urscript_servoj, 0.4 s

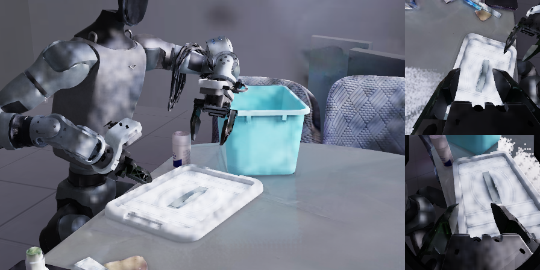R joints 22 -36 -13 -46 10 25 68, 130 -115 74, 25 76 -59, 92 -37 -9, 55. L joints -84 41 -46 -13 -60 73 -32, 253 -39 146, -1 -65 -76, -99 -7 7, 55. Camera 612 -935 451, -36 88 -30, 92 38 0
servoj([0.3854, -0.6368, -0.2226, -0.7989, 0.1799, 0.4369, 1.1938]) # right
rq_move(83) # right
servoj([-1.4696, 0.7183, -0.8083, -0.2296, -1.0524, 1.2697, -0.5509]) # left
rq_move(83) # left

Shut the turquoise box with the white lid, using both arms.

servoj([0.3939, -0.6020, 0.1008, -0.7836, -0.0498, 0.2323, 1.0998]) # right
servoj([-1.7172, 0.1974, -1.2321, 0.0077, -0.8832, 1.4781, -0.5455]) # left
rq_move(85) # left
